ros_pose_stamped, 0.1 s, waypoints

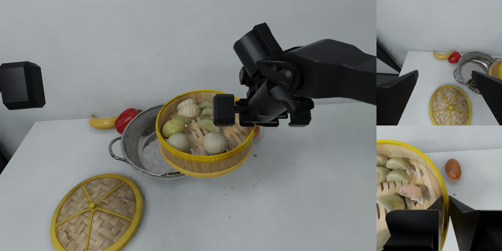R 416 -124 175, 53 6 -85, -3 -100 -9, 5. L 357 306 335, 76 3 -65, 3 -100 -1, 86. Camera 35 3 549, 71 3 -70, -3 -100 -8
right_pose: {position: {x: 0.4160, y: -0.1236, z: 0.1749}, orientation: {x: -0.961, y: 0.026, z: -0.274, w: 0.040}}
right_gripper: {position: 0.0047}
left_pose: {position: {x: 0.3572, y: 0.3064, z: 0.3350}, orientation: {x: -0.907, y: -0.013, z: -0.421, w: 0.011}}
left_gripper: {position: 0.0860}

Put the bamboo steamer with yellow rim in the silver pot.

right_pose: {position: {x: 0.4528, y: -0.0884, z: 0.1718}, orientation: {x: -0.960, y: 0.028, z: -0.277, w: 0.041}}
right_gripper: {position: 0.0000}
